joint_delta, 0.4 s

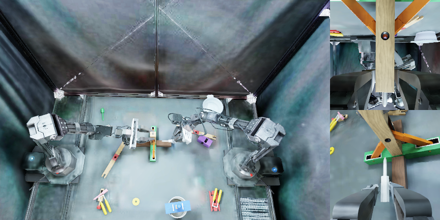R joints -39 3 38 63 45 -75, 120 -95 98, -31 65 -69, 92 2 -39, 12. L joints 27 8 46 -140 43 -23, 123 12 149, 0 -96 -29, 100 0 -1, 25. Camera -253 -18 1228, 43 -3 -90, 1 -100 3

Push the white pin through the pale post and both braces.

R516514468502483527488 L500500500500500500475
